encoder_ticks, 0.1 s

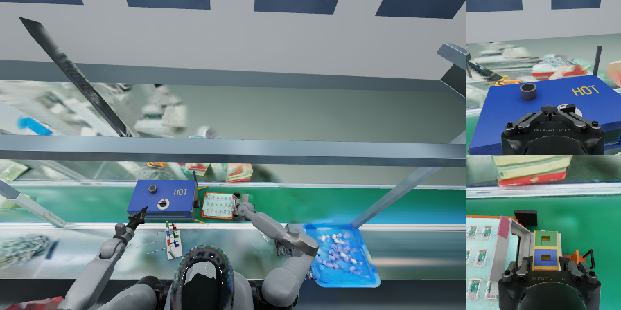R joints -20 54 -42 90 104 -26 60, 584 -157 56, 53 -3 -85, -5 -100 0, 46. L joints -53 32 114 -113 -61 6 5, 469 442 239, 92 -15 -37, -17 -99 -1, 0. Camera -62 -48 1348, 66 -2 -75, 0 -100 3
1819,2668,1570,3069,3228,1753,2736,46,1442,2417,3345,765,1353,2112,2103,0

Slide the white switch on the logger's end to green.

1840,2675,1553,3042,3260,1742,2729,1,1442,2417,3345,765,1353,2112,2103,0
